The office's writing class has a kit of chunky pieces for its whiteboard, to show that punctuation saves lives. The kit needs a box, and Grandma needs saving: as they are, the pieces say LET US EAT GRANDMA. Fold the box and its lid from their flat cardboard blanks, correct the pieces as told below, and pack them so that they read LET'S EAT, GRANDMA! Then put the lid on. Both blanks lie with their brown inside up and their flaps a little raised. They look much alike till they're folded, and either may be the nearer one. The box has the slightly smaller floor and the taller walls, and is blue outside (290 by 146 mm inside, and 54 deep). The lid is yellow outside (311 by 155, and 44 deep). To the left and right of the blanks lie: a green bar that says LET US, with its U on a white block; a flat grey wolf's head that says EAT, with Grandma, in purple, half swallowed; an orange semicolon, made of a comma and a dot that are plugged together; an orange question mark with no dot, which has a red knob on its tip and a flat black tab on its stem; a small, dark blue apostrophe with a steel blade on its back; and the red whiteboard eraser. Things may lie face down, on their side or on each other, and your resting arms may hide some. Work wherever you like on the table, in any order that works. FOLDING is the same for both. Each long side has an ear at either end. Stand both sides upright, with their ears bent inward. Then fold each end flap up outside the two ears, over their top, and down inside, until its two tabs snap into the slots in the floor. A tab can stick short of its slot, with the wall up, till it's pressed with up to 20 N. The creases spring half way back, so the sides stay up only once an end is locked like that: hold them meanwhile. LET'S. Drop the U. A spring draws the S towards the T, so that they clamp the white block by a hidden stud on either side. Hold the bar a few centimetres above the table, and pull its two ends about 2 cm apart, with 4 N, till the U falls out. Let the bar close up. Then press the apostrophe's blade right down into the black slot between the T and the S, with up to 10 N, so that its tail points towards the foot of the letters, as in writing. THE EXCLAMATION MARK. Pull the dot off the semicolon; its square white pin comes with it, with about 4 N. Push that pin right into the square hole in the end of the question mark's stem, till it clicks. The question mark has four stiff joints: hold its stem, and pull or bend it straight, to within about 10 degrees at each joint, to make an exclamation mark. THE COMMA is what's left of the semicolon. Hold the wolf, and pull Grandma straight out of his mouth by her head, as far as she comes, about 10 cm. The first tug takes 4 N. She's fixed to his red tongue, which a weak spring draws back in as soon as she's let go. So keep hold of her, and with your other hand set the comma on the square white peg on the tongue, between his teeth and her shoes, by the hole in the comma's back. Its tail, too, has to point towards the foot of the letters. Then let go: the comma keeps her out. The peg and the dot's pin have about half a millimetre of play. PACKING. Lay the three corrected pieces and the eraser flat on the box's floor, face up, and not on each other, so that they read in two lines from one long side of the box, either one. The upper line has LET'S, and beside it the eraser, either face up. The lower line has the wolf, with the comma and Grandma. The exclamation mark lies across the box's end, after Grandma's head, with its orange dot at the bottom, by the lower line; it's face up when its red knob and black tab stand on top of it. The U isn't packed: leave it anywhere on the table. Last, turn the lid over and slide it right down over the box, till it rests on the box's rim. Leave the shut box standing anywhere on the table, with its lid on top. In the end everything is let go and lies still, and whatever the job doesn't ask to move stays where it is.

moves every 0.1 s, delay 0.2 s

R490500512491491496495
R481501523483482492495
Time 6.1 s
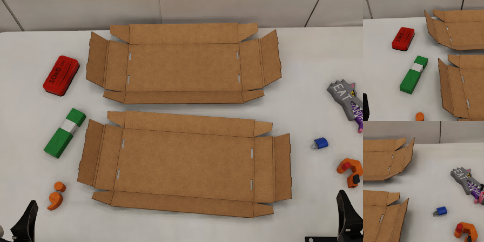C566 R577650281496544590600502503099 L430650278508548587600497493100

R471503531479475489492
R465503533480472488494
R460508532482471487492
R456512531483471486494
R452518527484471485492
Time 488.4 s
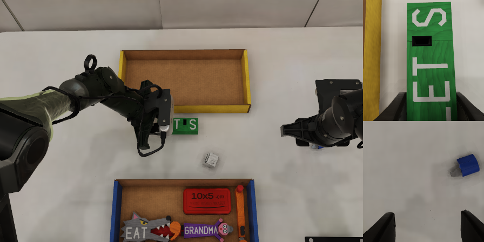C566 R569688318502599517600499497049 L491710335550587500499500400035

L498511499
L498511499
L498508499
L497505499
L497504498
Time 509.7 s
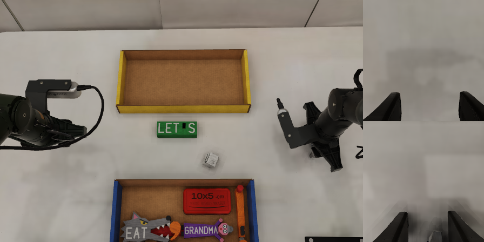C566 R578715322499600499478500598030 L435687320500599517600501499047

R500453502
R501466503
R501479502
R500489502
R500492503
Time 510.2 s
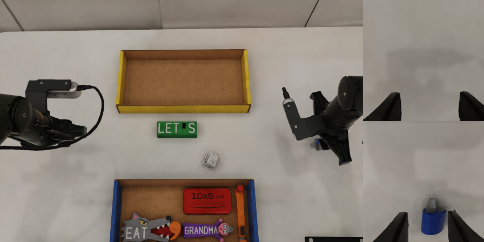C566 R579704322499600499479500598030 L435687320500599517600501499047

R500492504
R500492504
R500492504
R500492504
R500492504
R501492504
R501494503
R500496502
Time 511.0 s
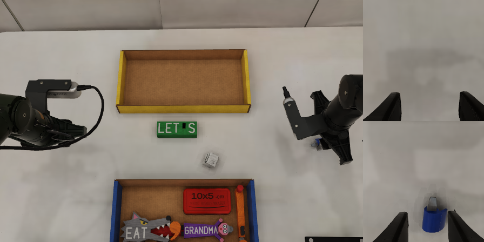C566 R579703322499600500479500598030 L435687320500599517600501499047

R500497501
R500498501
R500498501
R500498501
R500498501
R500498501
R500498501
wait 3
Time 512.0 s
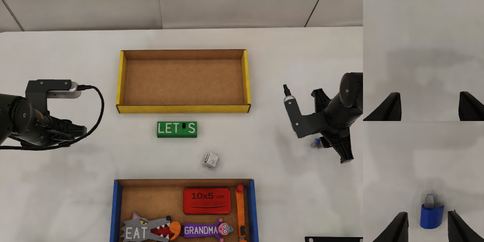C566 R579702323499600500479500598030 L435687320500599517600501499047

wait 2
R500512502500509500500
R500525503500517500500
R500535503500515500500
R500541501499508500500
R501533498
R501524498
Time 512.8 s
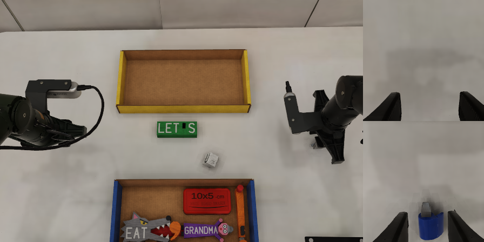C566 R578709324499600500494500600030 L435687320500599517600501499047

R501514497
R501510497
R501508496
R501507495
R501507495
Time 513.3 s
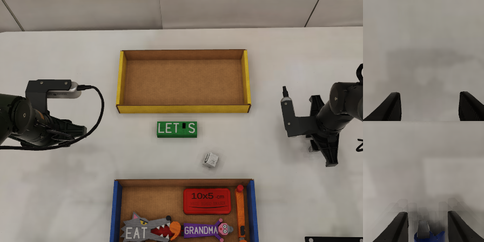C566 R578714325499600500494500600030 L435687320500599517600501499047

R500507495
R500506496
R501506495
R501506495
R501506496
R501507496
R501506496
R500506496
R500506495499500500470
R501506496499500500470
R501506496499500500485
R501506496
R500506496
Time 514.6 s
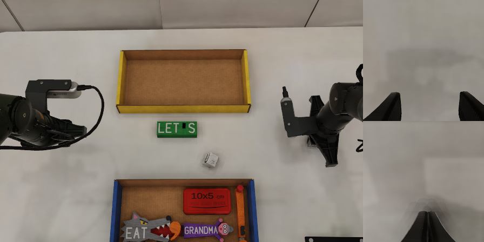C566 R578714324499600500494500600000 L435687320500599517600501499047

R500506496
R500505496
R500505496
R500505496
R500505497
R500504497
R500504497
R500504497
R500504497
R500504497
R500504497
R500503498
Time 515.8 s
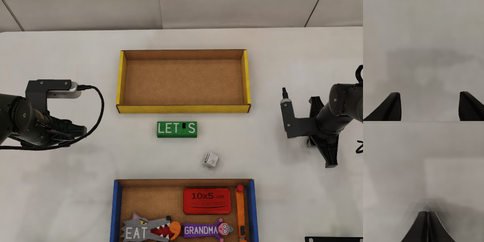C566 R578715324499600499494500600000 L435687320500599517600501499047

hold
hold
hold
hold
hold
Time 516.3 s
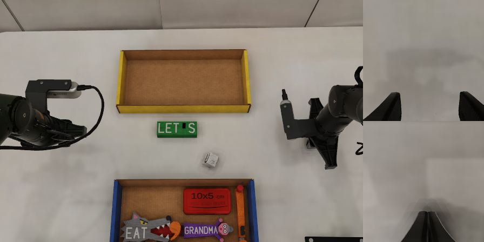C566 R578716323499600499494501600000 L435687320500599517600501499047

R500500500500500500530
R500500500500500500530
R500500500500500500520
hold
hold
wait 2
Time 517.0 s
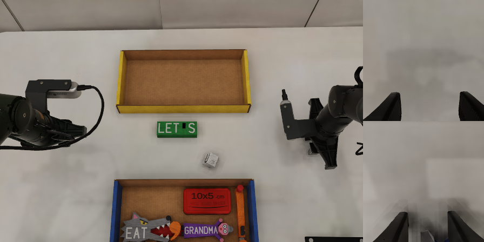C566 R578714323499600499494501600029 L435687320500599517600501499047

R500486500
R501472500
R501460501
R500454502
R500467502
R500481501
R500491502
R500493503
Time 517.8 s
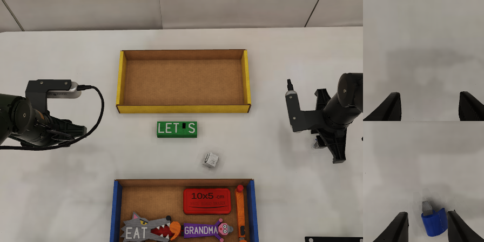C566 R578704323498600499494501600029 L435687320500599517600501499047

R501493503
R501493503
R500493503
R500493503
R500493503
R500493503
R500493503
R500493503
R500495503
R500497502
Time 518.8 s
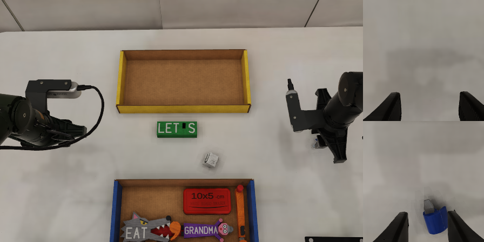C566 R578703323498600499494501600029 L435687320500599517600501499047

hold
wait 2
R502511500501489500500
R504524499501479500500
R503535498501480500500
R503542496500488500500
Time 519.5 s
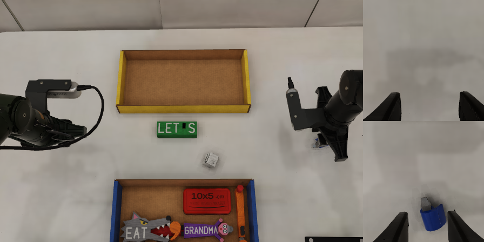C566 R579705324499600500482500598029 L435687320500599517600501499047

R502534496499496500500
R501524497
R501514497
R501510496
R501508496
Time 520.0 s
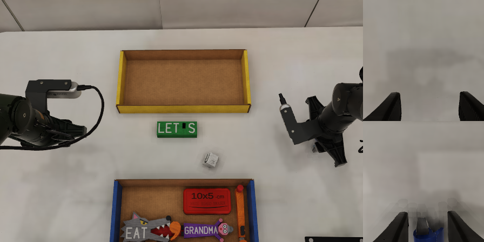C566 R579714324499600500476499597029 L435687320500599517600501499047

R500507496
R500506495
R500506495
R500506496
R501506496
R500506495
R500506495
R500506495
R500506496
R500506496
R500506496
R501505497
R500505497
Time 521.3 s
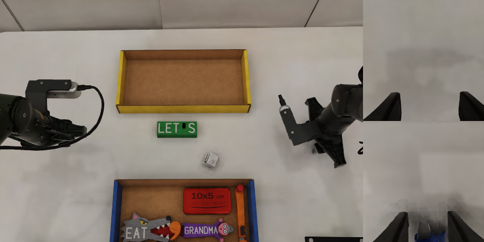C566 R579715323499600500476500597029 L435687320500599517600501499047

R500504497
R500504497
R500504497
R500504497
R500504497
R500504497
R501502498
R501501499
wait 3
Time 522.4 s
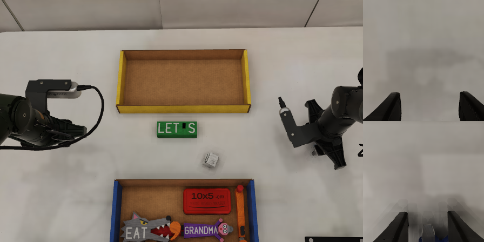C566 R580715323499600499475500597029 L435687320500599517600501499047

R500501500500500500471
R500501500500500500471
R500500500500500500485
R500500500500500500494
R500500500500500500494
R500500500500500500494
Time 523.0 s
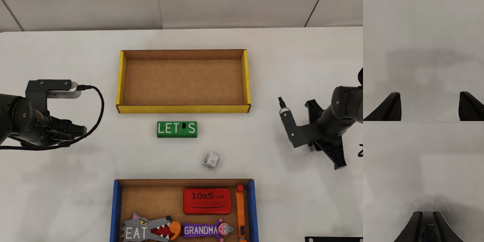C566 R580715323499600500475500597010 L435687320500599517600501499047

hold
hold
hold
hold
R500500500500500500524
R500500500500500500524
R500500500500500500517
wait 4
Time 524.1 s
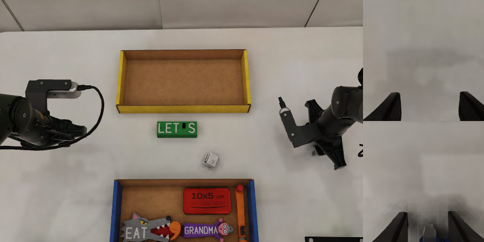C566 R580715323499600500475500597030 L435687320500599517600501499047

R500486500
R500473500
R500461500
R500454502
R500467502
R500481502
R499491501
R499493502
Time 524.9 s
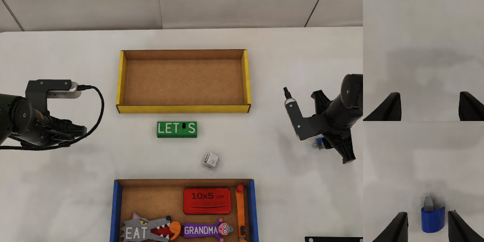C566 R580704322499600499475500597030 L435687320500599517600501499047

R499493503
R499493503
R499493503
R500495503
R500497502
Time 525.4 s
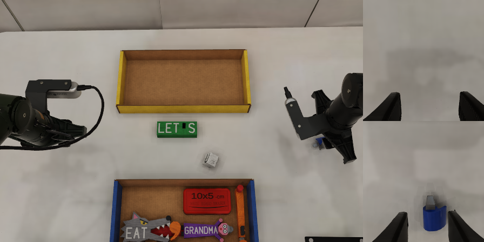C566 R580702323499600500475500597030 L435687320500599517600501499047

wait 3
R500510501
R500519501
R500523501500501500500
R499525499
R499523497
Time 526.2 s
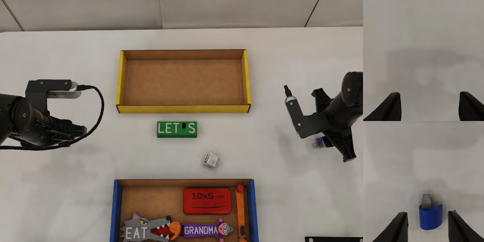C566 R580705324499600500476500597030 L435687320500599517600501499047

R500521497
R500519497
R500517497
R500516496
R500513496
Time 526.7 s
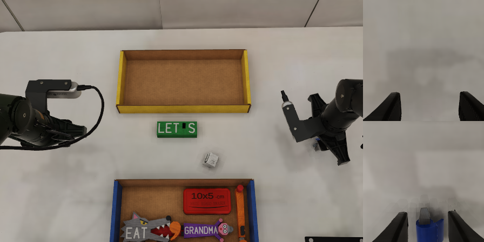C566 R580711324499600500476500597030 L435687320500599517600501499047

R500513496
R500513496
R500512495
R500509495
R500507496
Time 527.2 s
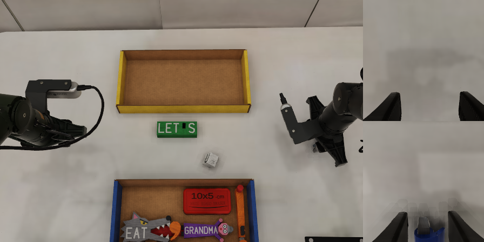C566 R580714324499600500476499597030 L435687320500599517600501499047

R500507496
R499507496
R499506496
R500506496
R500506496
R500506496
R500506496
R500506496
R500506496
R500505496
R500504497
R500502499
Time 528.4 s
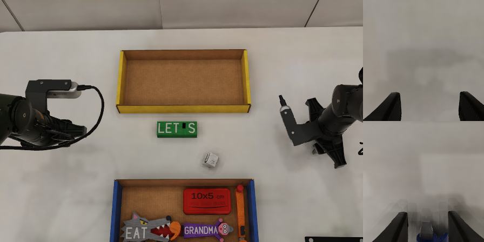C566 R580715323499600500476500597030 L435687320500599517600501499047

hold
hold
hold
R499500500500500500470
R499500500500500500470
R500500500500500500484
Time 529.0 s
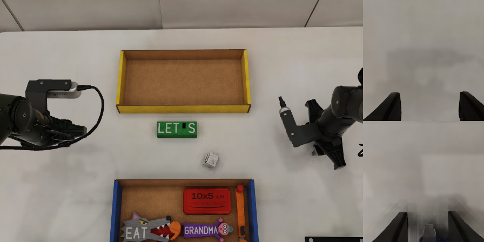C566 R580715323499600499476500597012 L435687320500599517600501499047

R500500500500500500494
R500500500500500500494
R500500500500500500494
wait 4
R500500500500500500524
R500500500500500500524
R500500500500500500516
hold
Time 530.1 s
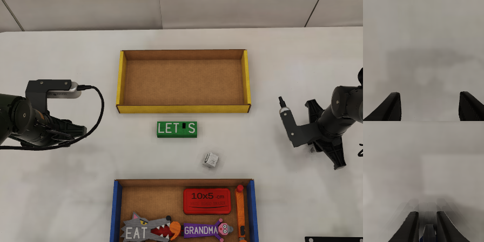C566 R580715323499600499476500597029 L435687320500599517600501499047

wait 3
R500487500
R500473500
R500461501
R500454502
R500466502
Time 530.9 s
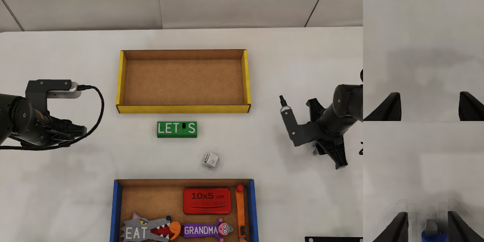C566 R580710323499600499476500597030 L435687320500599517600501499047

R500481501
R500491501
R500494502
R500494502
R500494502
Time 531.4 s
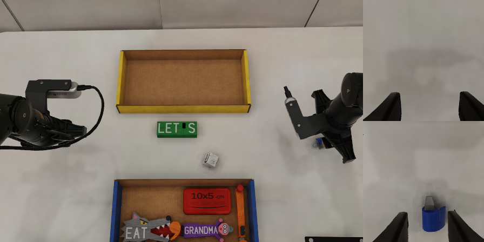C566 R580703323498600499476501597030 L435687320500599517600501499047

R500494502
R500494502
R500494502
R500495503
R500496502
R500498501
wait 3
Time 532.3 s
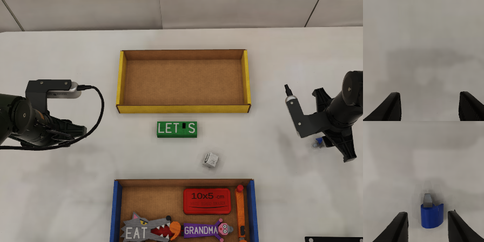C566 R580702323498600499476500597030 L435687320500599517600501499047

R500510501
R500519501500501500500
R500523501
R500525499
R500523497
R500521497
R500519496
R500517496
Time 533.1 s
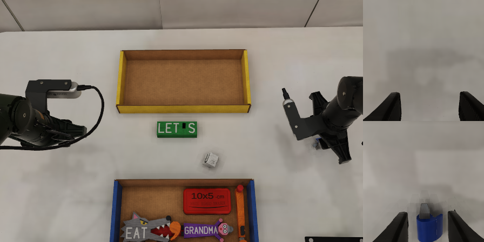C566 R580709324499600500477500597030 L435687320500599517600501499047

R501516496
R501513496
R500513496
R500514496
R500512496
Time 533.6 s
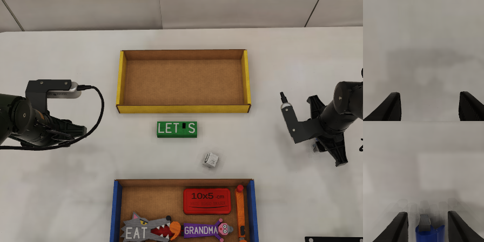C566 R580713324499600500477500597030 L435687320500599517600501499047

R501509496
R501507496
R500507495
R500506495
R500507495
R501506496
R501506496
R500506496
R500506496
R500506495
R501506496
R501506496
R500506496
R500506496499500500470
R500506496499500500470
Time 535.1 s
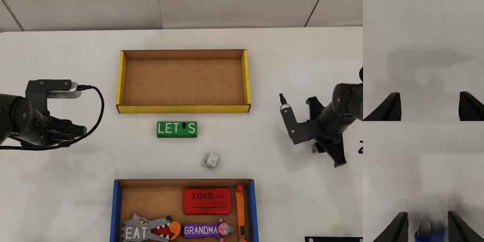C566 R579714324499600500477500597023 L435687320500599517600501499047

R501506495499500500485
R501506496
R500506496
R500506496
R500506496
R501506496
R501506496
R500505496
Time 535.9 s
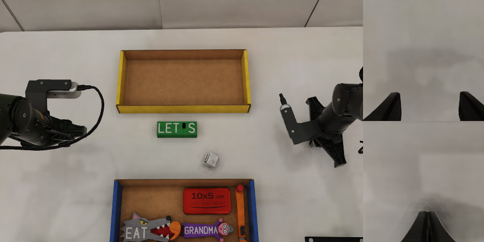C566 R579714324499600500477500597000 L435687320500599517600501499047

R500505496
R500505497
R500504497
R500504497
R500504497
R501504497
R501504497
R500504497
R500504497
R500504497
R500504497499500500530
R500504497499500500530
R500503497499500500520
R500503498
R500503498
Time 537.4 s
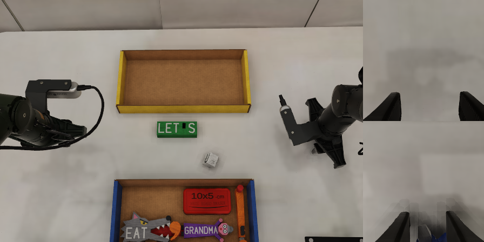C566 R579715323499600500477500597029 L435687320500599517600501499047

R501503498
R501502498
R500488498
R500475498
R500463499
R501457501
R501469501
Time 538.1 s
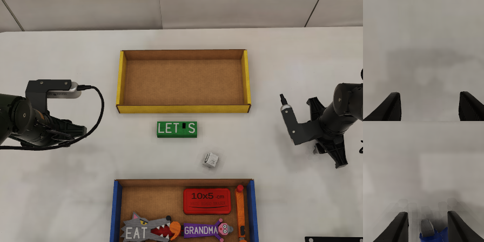C566 R580710323499600499477500597029 L435687320500599517600501499047

R500483500
R500493500
R500496501
R500496501
R500496502
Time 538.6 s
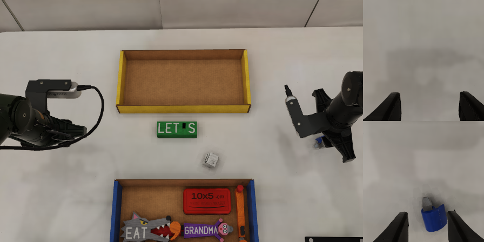C566 R580703323498600499477501597029 L435687320500599517600501499047

R500496502
R500496502
R500496502
R500496502
R500497501
R500498501
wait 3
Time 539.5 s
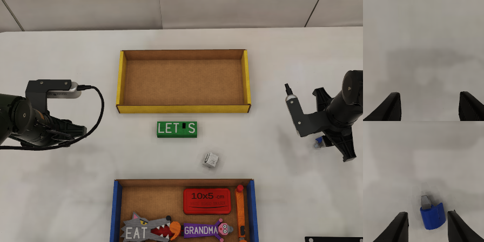C566 R579702323499600499477501597029 L435687320500599517600501499047

R500511499504492490500
R500522498507484481500
R502531498506486483500
R504535500504492491500
R504530500501497497500
R502523499
R502513498
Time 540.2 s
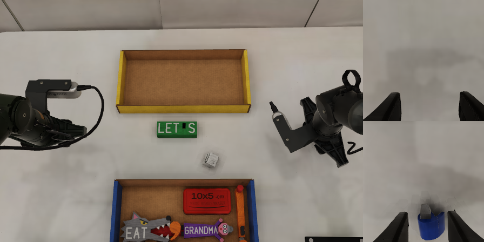C566 R580712323515599506465500594029 L435687320500599517600501499047

R502509497
R502507496
R502506496
R502506496
R502506496
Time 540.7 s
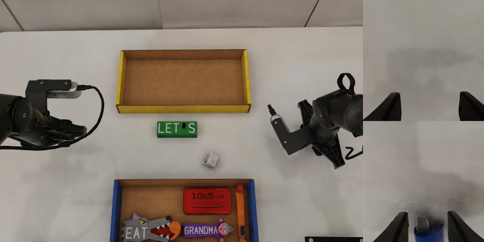C566 R580713323515599506464499593029 L435687320500599517600501499047

R502506496
R502506496
R502505496
R501503498
R501502499
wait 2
R500501499500500500471
R500501499500500500471
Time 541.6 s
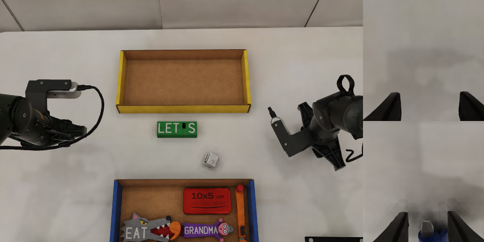C566 R580714323515599506464500593029 L435687320500599517600501499047

R500501500500500500485
R500500500
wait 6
R500500500500500500530
R500500500500500500530
R500500500500500500521
